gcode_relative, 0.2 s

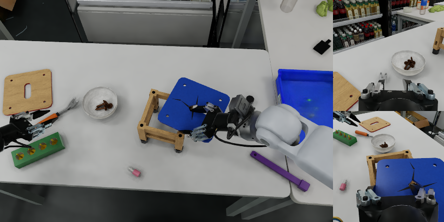R 518 -20 147, 29 68 -67, 92 -39 -1, 77. L 524 414 106, 70 -47 -54, -57 -82 -3, 39. Camera 167 14 896, 45 3 -89, 7 -100 0

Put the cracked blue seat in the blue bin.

T1 G91 G1 X6.0 Y-29.2 Z-1.8 A0.2 B0.0 C-4.1 S35.6
T2 G91 G1 X-6.2 Y-26.6 Z0.1 A0.1 B-0.1 C2.3 S39.7
